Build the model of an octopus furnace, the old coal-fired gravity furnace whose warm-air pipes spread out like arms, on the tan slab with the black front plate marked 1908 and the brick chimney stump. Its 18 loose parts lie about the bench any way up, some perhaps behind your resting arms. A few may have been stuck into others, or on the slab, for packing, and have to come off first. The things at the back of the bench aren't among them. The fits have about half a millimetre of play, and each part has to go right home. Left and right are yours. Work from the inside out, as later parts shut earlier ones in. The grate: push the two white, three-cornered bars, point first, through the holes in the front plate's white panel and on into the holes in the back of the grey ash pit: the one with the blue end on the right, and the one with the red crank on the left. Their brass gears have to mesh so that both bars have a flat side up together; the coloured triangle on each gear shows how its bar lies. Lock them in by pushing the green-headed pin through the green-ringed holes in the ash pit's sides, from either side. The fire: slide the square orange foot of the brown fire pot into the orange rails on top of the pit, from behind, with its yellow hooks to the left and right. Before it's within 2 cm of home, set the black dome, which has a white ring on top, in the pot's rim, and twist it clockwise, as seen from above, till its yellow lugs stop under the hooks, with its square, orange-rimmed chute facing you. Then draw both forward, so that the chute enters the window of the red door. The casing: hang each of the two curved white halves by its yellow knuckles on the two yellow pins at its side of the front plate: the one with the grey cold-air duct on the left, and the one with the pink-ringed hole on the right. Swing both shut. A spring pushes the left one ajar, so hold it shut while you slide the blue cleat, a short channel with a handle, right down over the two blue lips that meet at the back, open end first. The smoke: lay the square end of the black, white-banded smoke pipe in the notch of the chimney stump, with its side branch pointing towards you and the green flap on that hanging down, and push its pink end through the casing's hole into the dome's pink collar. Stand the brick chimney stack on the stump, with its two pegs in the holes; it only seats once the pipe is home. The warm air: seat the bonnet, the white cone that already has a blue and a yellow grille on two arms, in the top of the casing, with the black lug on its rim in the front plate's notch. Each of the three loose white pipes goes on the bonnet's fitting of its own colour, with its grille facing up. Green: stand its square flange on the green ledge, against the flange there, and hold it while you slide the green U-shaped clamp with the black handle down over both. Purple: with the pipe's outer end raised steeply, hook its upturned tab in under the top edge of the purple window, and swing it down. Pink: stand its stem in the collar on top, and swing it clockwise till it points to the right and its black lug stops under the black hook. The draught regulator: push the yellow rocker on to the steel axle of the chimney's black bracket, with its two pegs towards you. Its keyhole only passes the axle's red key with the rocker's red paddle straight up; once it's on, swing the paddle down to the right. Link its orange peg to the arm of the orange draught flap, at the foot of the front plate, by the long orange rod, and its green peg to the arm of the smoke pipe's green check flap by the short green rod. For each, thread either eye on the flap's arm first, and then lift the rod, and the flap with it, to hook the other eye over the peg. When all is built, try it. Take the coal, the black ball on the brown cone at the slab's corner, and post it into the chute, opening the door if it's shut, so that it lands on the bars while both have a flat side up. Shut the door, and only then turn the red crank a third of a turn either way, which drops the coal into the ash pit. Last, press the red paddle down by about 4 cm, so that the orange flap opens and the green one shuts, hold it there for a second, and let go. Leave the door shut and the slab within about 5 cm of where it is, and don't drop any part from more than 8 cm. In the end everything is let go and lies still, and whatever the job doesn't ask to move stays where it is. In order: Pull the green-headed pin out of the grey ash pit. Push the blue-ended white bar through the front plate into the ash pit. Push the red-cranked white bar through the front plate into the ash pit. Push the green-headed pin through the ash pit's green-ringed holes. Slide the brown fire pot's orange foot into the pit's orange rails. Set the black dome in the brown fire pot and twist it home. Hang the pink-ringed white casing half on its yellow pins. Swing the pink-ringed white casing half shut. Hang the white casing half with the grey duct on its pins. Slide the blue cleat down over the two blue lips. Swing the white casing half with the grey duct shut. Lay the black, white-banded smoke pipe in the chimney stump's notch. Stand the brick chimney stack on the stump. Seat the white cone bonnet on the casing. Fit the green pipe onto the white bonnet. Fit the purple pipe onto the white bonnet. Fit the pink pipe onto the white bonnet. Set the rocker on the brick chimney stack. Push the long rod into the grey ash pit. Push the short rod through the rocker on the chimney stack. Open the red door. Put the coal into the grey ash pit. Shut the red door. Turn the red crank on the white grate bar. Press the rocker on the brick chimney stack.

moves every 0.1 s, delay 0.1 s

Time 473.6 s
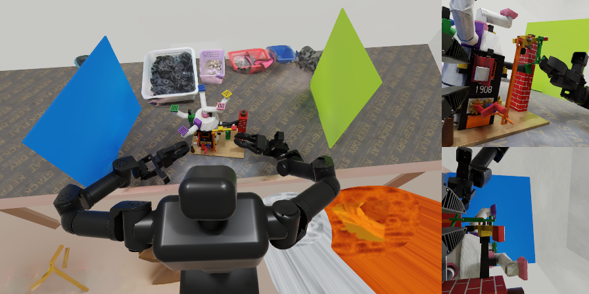C560 R515748404406468510510500600017e601725340 L458762403581504558510597479030e365720308

L500507498485492493500
L500507498485492493500
L500507498484493493500
L500507498484493493500
L499507499485492493500
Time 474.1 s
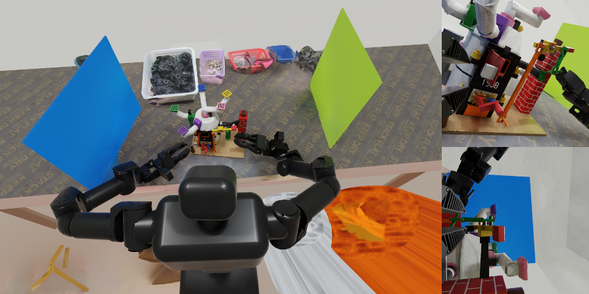C560 R515748404406468510510500600017e601725340 L458765403573512567525587457030e364719305

L500506498485492494500
L500506498484492494500
L501505498484493493500
L501505499485493493500
L500505499485492493500
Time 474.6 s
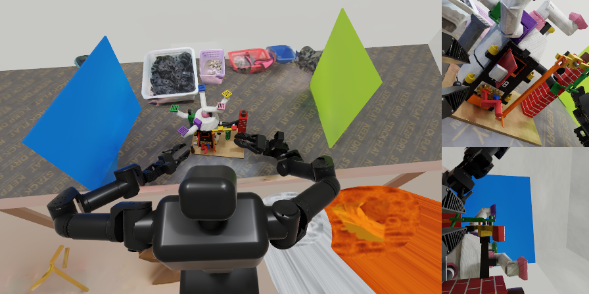C560 R515748404406468510510500600017e601725340 L457768403565524572542568440030e363717303

L500504499485492493500
L500504499485492493500
L500503500485492493500
L500502500486492493500
L499502501486492493500
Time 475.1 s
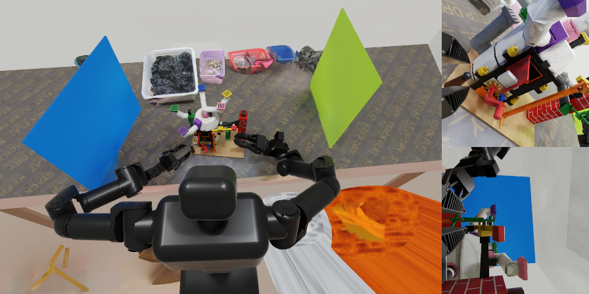C560 R515748404406468510510500600017e601725340 L456772403557538573560542431030e363715304

L500503501486492493500
L501502502486493493500
L502502501486493493500
L500501502486492493500
L501501501486492493500
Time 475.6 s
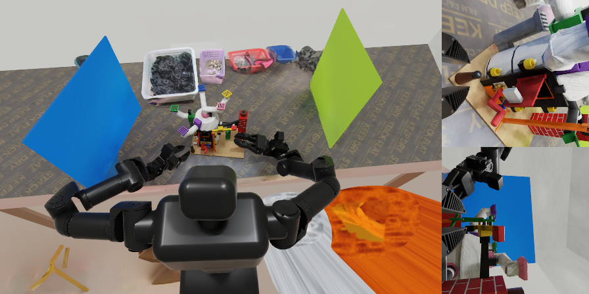C560 R515748404406468510510500600017e601725340 L455775403552552568573514434030e363716306

L500501502486492493500
L500500503492495496500
L500498504
hold
hold
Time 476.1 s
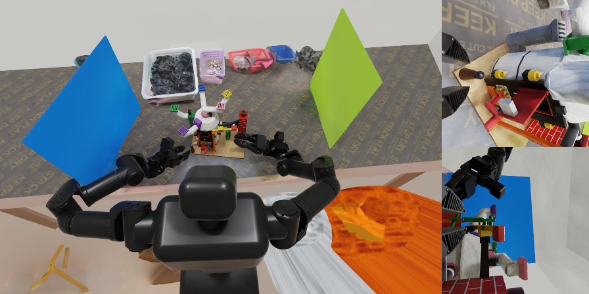C560 R515748404406468510510500600017e601725340 L455775403550558564580499439030e364717309

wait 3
L503504505
L506508508
L506508507500501499500
L505507505
L504506505
L504505504
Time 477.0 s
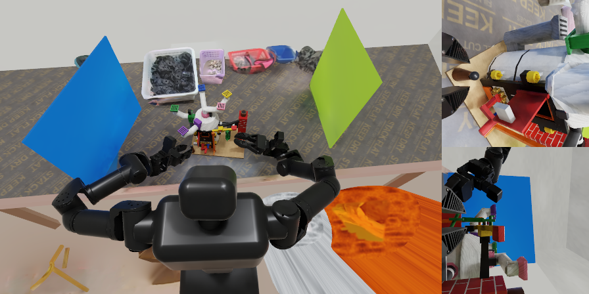C560 R515748404406468510510500600017e601725340 L457778406550558564579498439030e366721311

L503505504
L503504503
L504504503
L503504503
L502503502
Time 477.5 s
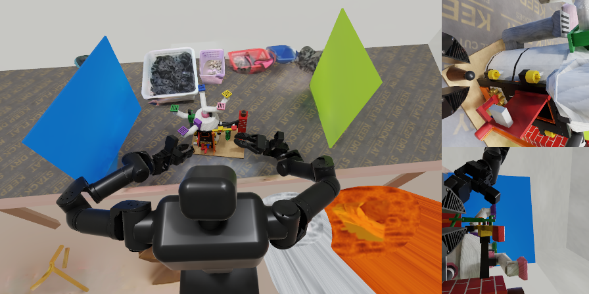C560 R515748404406468510510500600017e601725340 L459780408551558564579498439030e367723313

L501502500
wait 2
L501502498
L501503498500500501500
L501502498
L501501498
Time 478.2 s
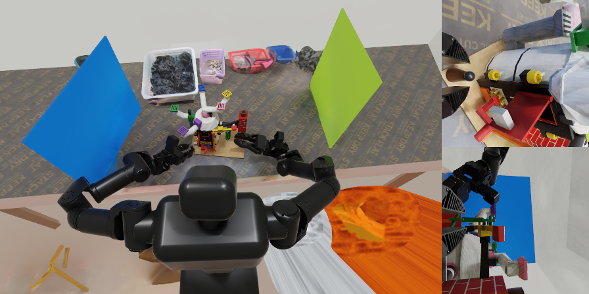C560 R515748404406468510510500600017e601725340 L459781409550558564579499439030e368724314

hold
hold
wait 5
L500500500500500500470
L500500500500500500470
L500500500500500500479
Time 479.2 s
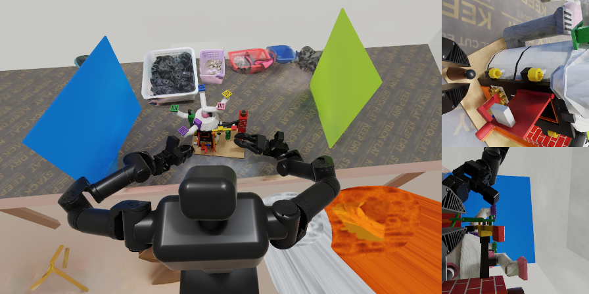C560 R515748404406468510510500600017e601725340 L459781408550558564579499439016e368724314

L501500500499500500489
L501500500499500500489
L501499501500500500489
hold
hold
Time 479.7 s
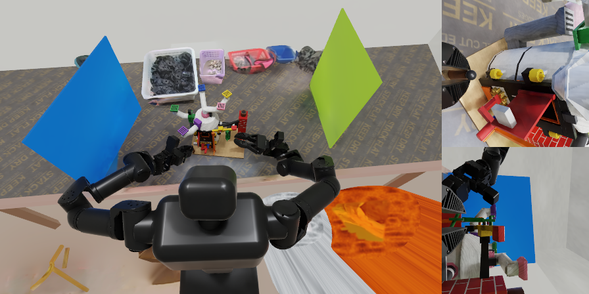C560 R515748404406468510510500600017e601725340 L459781408549559564579499439012e367722313

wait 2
L494481493
L487463485501500500490
L492464478503497501490
L501478472503494501490
L508488468502495500490
L510494468502494499490
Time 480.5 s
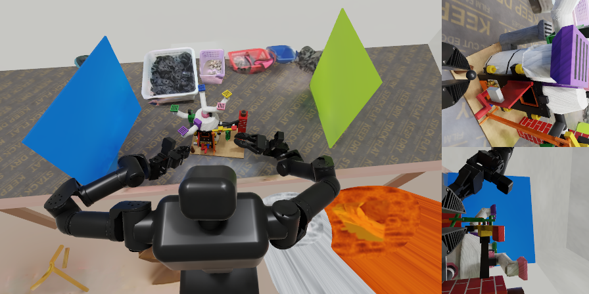C560 R515748404406468510510500600017e601725340 L458768399546557568583501444012e363716308

L515498466502492499490
L518500465501492499490
L524497469502489498490
L528496473503486498490
L523498480501492498490
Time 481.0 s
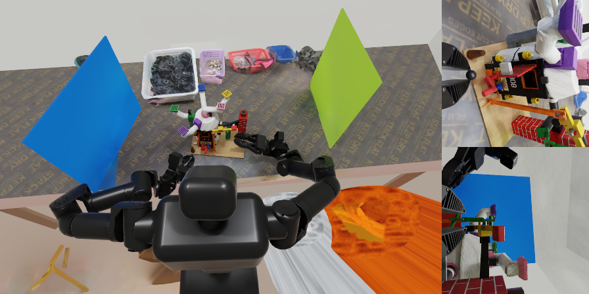C560 R515748404406468510510500600017e601725340 L464765385532551580592503461012e366722307

L520499502502493498490
L517497519504488499490
L518498517503490498490e535543517
L512498516502493499490e528530511
L507499516501494500490
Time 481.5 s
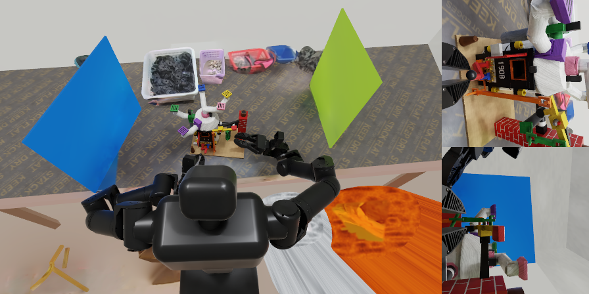C560 R515748404406468510510500600017e601725340 L475763388520546586597501477012e380743314

L506499515501494500490
L505499512501495500490
L504499509501497500490
L503500508501497500490
L502500507501497501490e514512498
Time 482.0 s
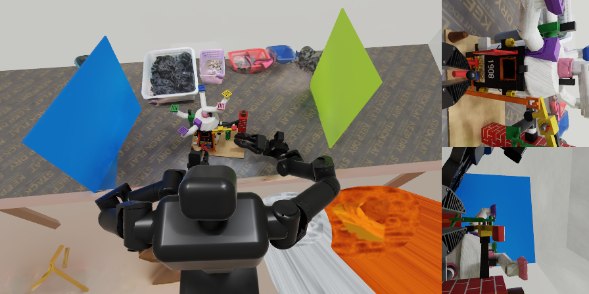C560 R515748404406468510510500600017e601725340 L478762394513545589599500485012e389750318

L502501506501497501490e514513496
L501501507500497500490
L501501506500498500490
L499500504
L498501502e504504496
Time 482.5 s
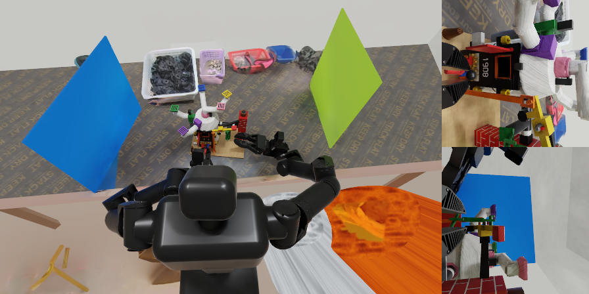C560 R515748404406468510510500600017e601725340 L480762396511544589599500488012e394754319

L498501501e503504496
L499502500
hold
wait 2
L499501505
L499500511
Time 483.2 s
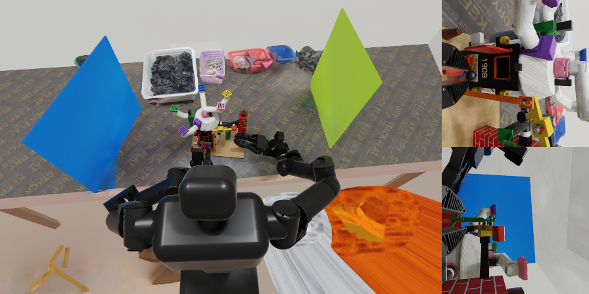C560 R515748404406468510510500600017e601725340 L480762397510544589599501489012e396755318

L500499514
L501498515e510506502
L501499514e512508500
L500500514499499499490
L499500514
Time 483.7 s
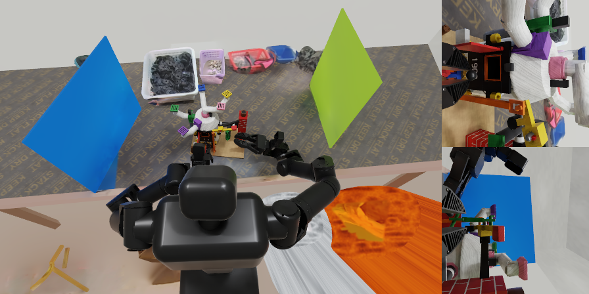C560 R515748404406468510510500600017e601725340 L480762404510544589599500489012e398756319

L500499514
L497499513
L495499510e504503498
L495499508e504504496
L496500506
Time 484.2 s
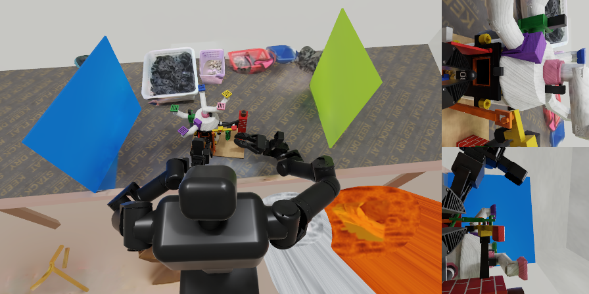C560 R515748404406468510510500600017e601725340 L479762409510544589599500489011e400756321

L496500506
L496500506
L497500507
L498500507e506503500
L499499505e506504499
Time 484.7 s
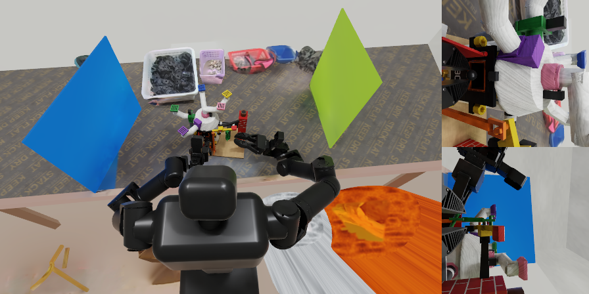C560 R515748404406468510510500600017e601725340 L478762412510544589599500489011e400757321

hold
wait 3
L501500501
L502500502
L502500504500499499490
L502499505
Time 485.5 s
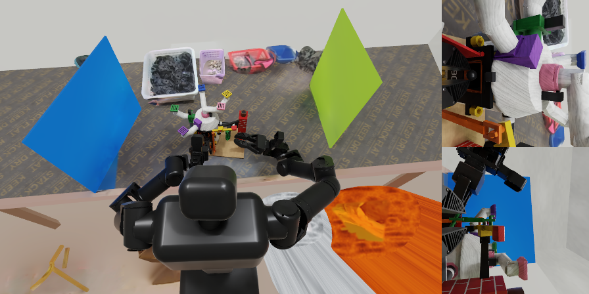C560 R515748404406468510510500600017e601725340 L478762414510544589599500490011e402758321

L501499504
L500499504
L500499503e504503498
L500498502e504503498
hold
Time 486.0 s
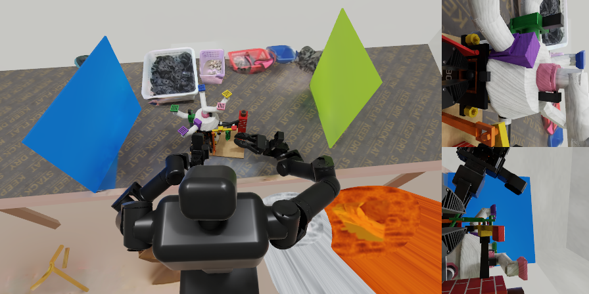C560 R515748404406468510510500600017e601725340 L479762415509544589599499490011e403758321

hold
hold
L500500500500500500514
hold
hold
L500500500500500500495
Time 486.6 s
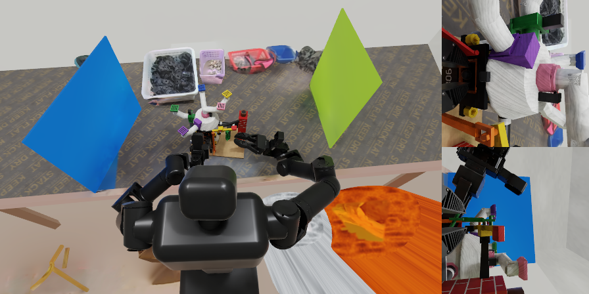C560 R515748404406468510510500600017e601725340 L479762415510544589599499490021e404759321

L500500500500500500492
L500500500500500500493
hold
hold
hold
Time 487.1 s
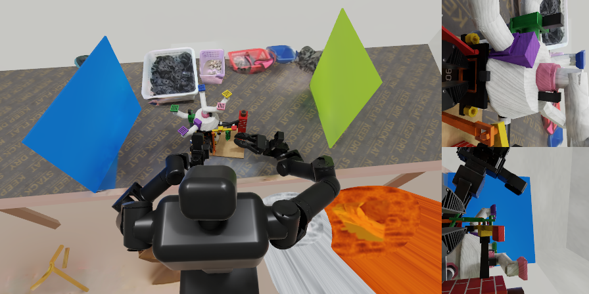C560 R515748404406468510510500600017e601725340 L479762415510544589599499490015e404759321

hold
hold
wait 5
L500500500500500500485
L500500500500500500485
L500500500500500500491
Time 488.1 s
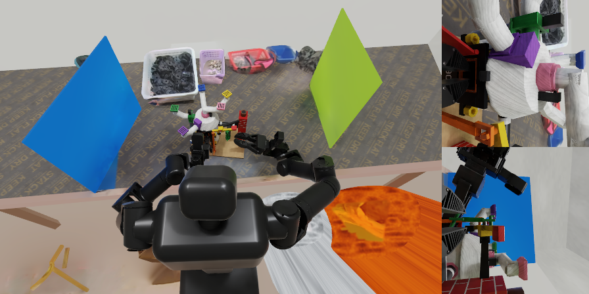C560 R515748404406468510510500600017e601725340 L479762415510544589599499490004e404759321

hold
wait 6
L499495491
L499492484
L499491483
L499495490
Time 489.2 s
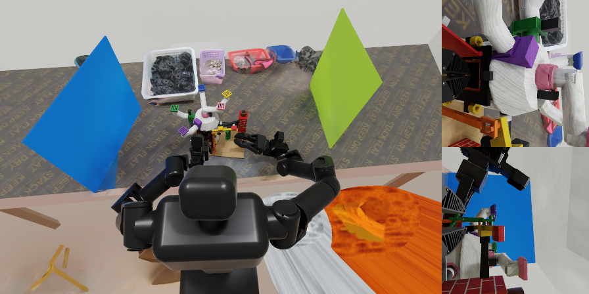C560 R515748404406468510510500600017e601725340 L478759410510544589599499490000e403759319

L499496492e504505492
L499496491e505507490
L500495491
L500496493
L500496493
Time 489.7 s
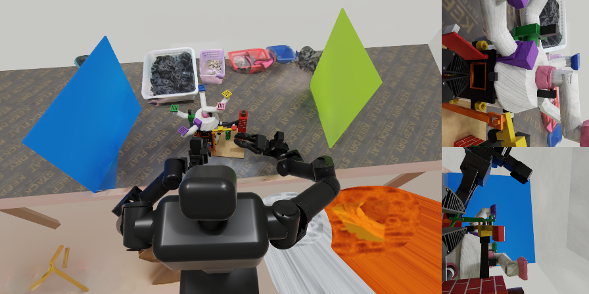C560 R515748404406468510510500600017e601725340 L478758407509544589599499490000e404761317

L500497493
L500496493e507506491
L499498495e509507491
L500498497
hold
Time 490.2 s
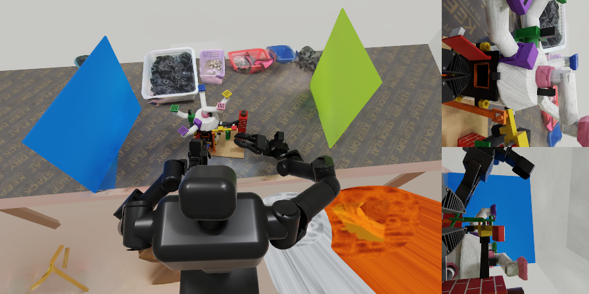C560 R515748404406468510510500600017e601725340 L477757404509544589599499490000e405762313

hold
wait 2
L494502487500502494500
L487504474501504488500
L485506476500502491500
L478507486499502489500
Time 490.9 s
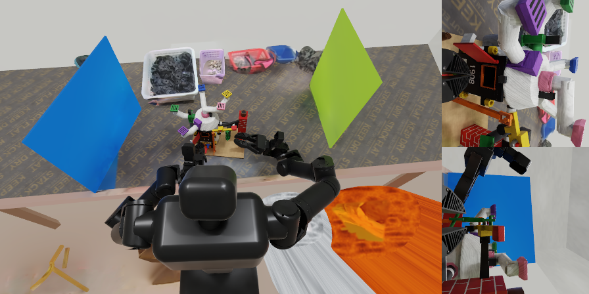C560 R515748404406468510510500600017e601725340 L474757397518542589598488486000e396759302

L469506495500504485500
L472507497500502492500
L474507501499502492500e480481471
L472505505500504486500e479477469
L470508507499500491500
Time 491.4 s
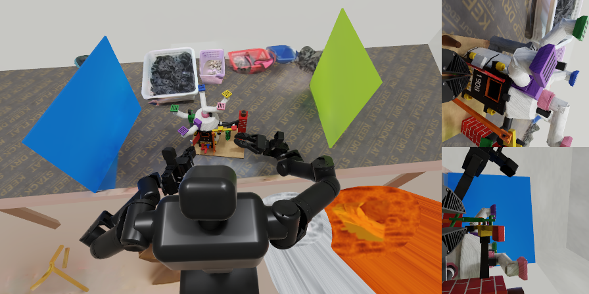C560 R515748404406468510510500600017e601725340 L464758397533537587592467479000e383751288

L482509512499500495500
L492504519500501494500
L490504521500500495500
L493502518500501496500
L494502512
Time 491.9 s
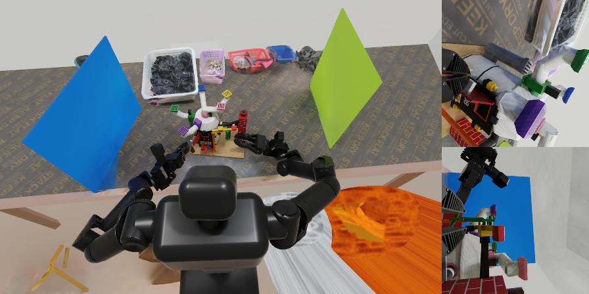C560 R515748404406468510510500600017e601725340 L457761404539534586587456478000e380748285

L496501510500500498500
L499501509
L498501509
L499501508500500498500
L500501508
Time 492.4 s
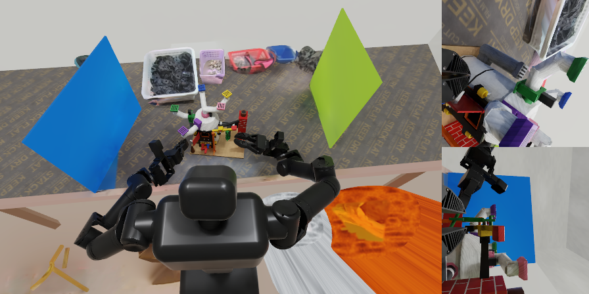C560 R515748404406468510510500600017e601725340 L456761409540533586586454477000e380749288

L500502508500500498500
L500501506
L499501503
hold
hold
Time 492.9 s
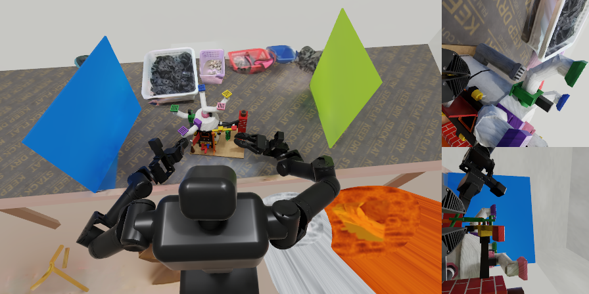C560 R515748404406468510510500600017e601725340 L456761411541532586585452477000e382750289

hold
L508501495
L516501489
L522500484
L522500482
L524499485
L524499488
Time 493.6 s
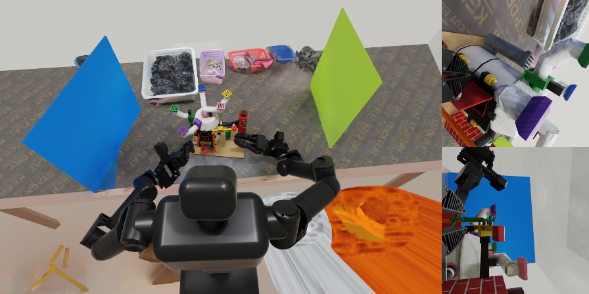C560 R515748404406468510510500600017e601725340 L463762405540532586585452478000e385753287

L526499493
L526498497
L524498501
L520499503
L515500504
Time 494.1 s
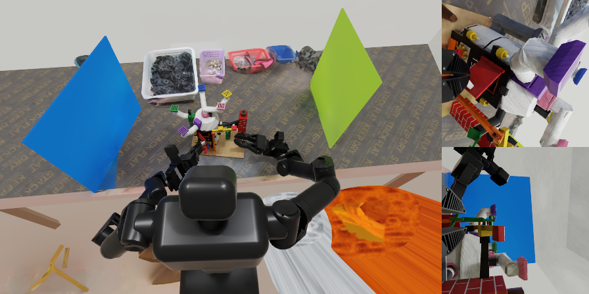C560 R515748404406468510510500600017e601725340 L475761403541532586585452477000e392758289

L508500503
L506500504
L506500505
L507500504
L506500504
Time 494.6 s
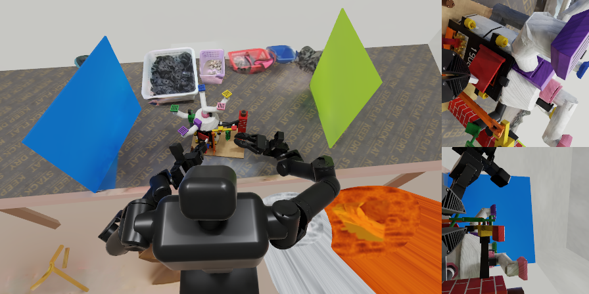C560 R515748404406468510510500600017e601725340 L480761405541532586584451477000e396761293

L506501504
L506501505
L504501503
L502500502
hold
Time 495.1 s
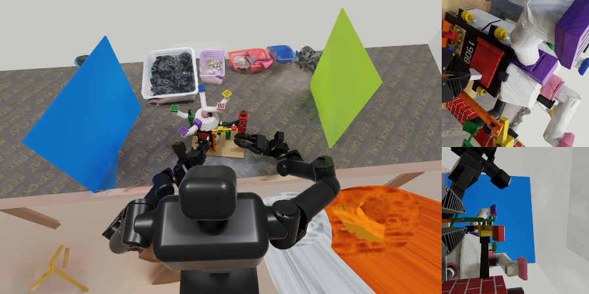C560 R515748404406468510510500600017e601725340 L482761406541531586584451477000e399763295

hold
hold
L500501502
L501501503
L502500504
L502500504
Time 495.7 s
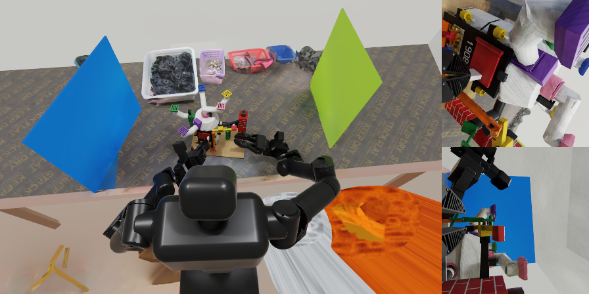C560 R515748404406468510510500600017e601725340 L483761407541532586585452477000e399763296

L501500505499501500500
L500500500500500500500
L500500500
hold
hold
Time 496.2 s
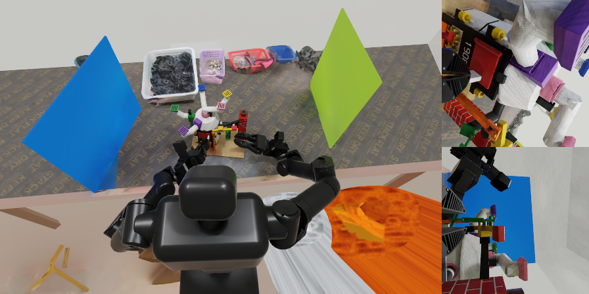C560 R515748404406468510510500600017e601725340 L482762408541532586585452478000e399763296

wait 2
L497499485500500502500
L494498471500500503500
L495498476
L496504487504498508517
L496508493507497515517
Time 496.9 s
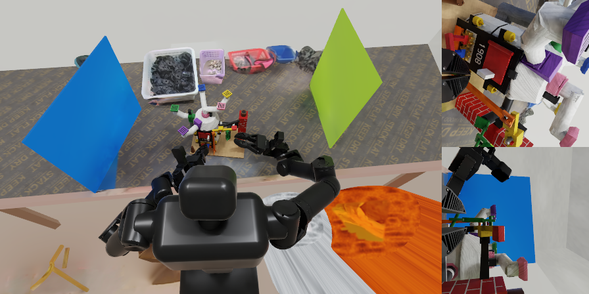C560 R515748404406468510510500600017e601725340 L480762401538532587587456478001e396761291

L502512490506498516515
L501511493507498517506
L502512493507498517500
L501513494507497517500e506503499
L501514494507497516500e506503499
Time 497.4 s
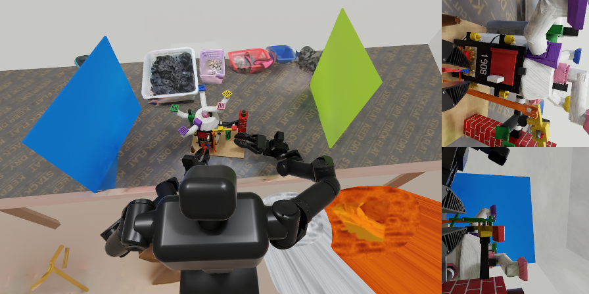C560 R515748404406468510510500600017e601725340 L479766398524528593597487479016e397762290

L501513494506497516500
L501513495505498515500
L502509496505498512500
L501509497504498511500
L501508497504499510500
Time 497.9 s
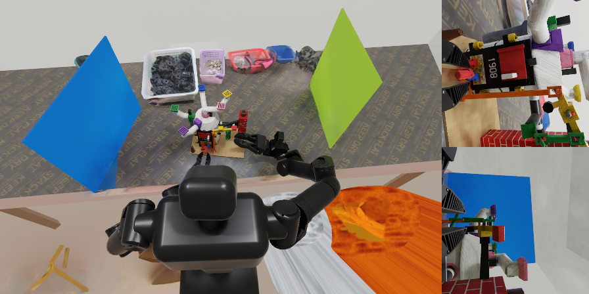C560 R515748404406468510510500600017e601725340 L479772396512522597598515484016e399763291

L500506498504499510500
L500507497504498510500
L500505498503498507500
L501504499501500503500
hold
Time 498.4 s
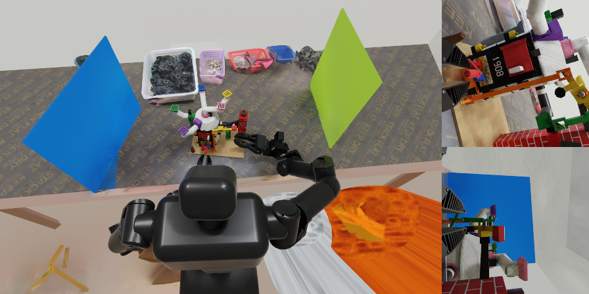C560 R515748404406468510510500600017e601725340 L479775394507517598595530488016e400764293

hold
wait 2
L499501507
L499503513
L498502517
L499502517501499500500
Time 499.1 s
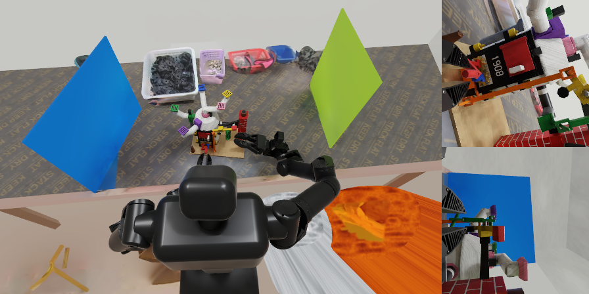C560 R515748404406468510510500600017e601725340 L479776397507517598594531488016e401764294

L497499514501499497500
L495496511500499493500
L491494507499499488500
L489494503499499485500
L486495502499499485500
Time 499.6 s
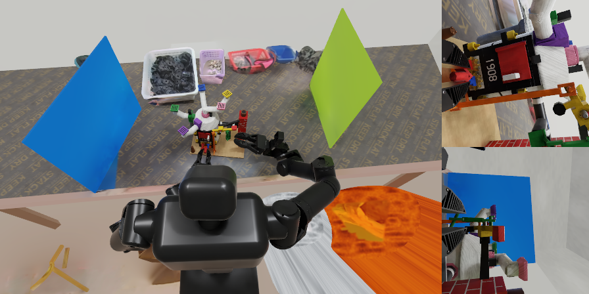C560 R515748404406468510510500600017e601725340 L478775403509516598598518488017e401764295

L484497502499499486500
L485500501498499485500
L486502501498499485500
L487505501499499487500
L490506500499499489500e502500485
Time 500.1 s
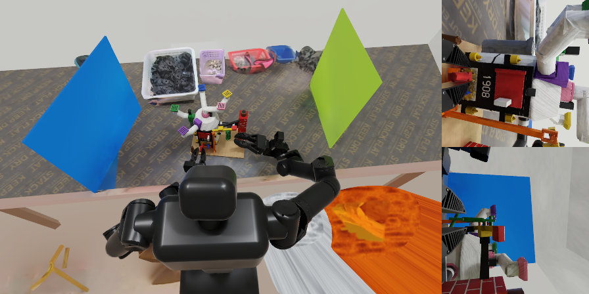C560 R515748404406468510510500600017e601725340 L472773404513516598599490488017e398762289

L492507500498499491500e503501487
L493506500498499490500
L493506500499500490500
L494507500499499490500
L495506500499499494500
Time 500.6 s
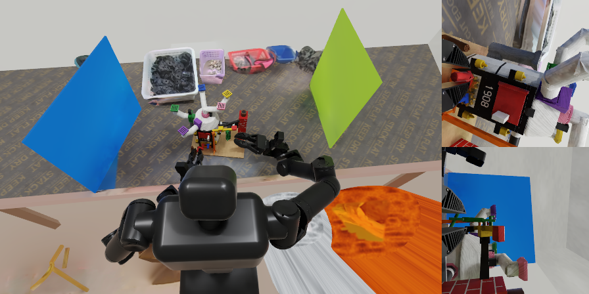C560 R515748404406468510510500600017e601725340 L469776404516515598595472488017e398762284

L498503500
hold
hold
hold
R513494499499501493483 L497499489500500500506
